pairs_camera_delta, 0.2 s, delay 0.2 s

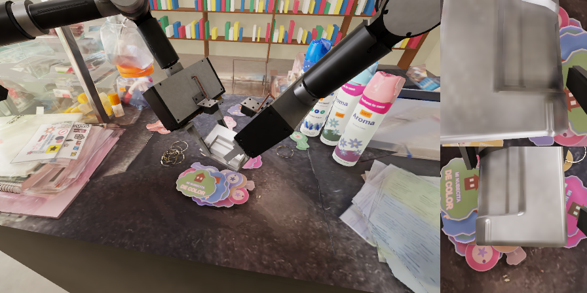R 44 -5 417, -44 41 80, 59 -53 60, 82. L -7 -13 466, 49 81 32, -60 58 -56, 67. Base. Head 9 41. Camera 394, 0 -75 -66

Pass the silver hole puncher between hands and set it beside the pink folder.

R: position x=-15 y=+19 z=+28 rotation rx=-0.2 ry=+0.0 rz=-0.4 grip=-6 | L: position x=+0 y=+0 z=+0 rotation rx=+0.1 ry=+0.0 rz=+0.1 grip=-22 | base forward=+0 left=+0 turn_left=+0.0 | head pan=+0.0 tilt=-0.1
